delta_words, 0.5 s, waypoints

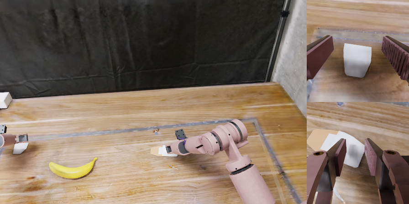R 61 734 599, -20 77 61, 95 0 32, 26. L -541 722 639, -11 72 69, 99 0 15, 65. Camera 768, -2 65 76, 100 2 0

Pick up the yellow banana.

R up 8 away 1 tipaway 0 open 40 L up 3 cw 1 open 1
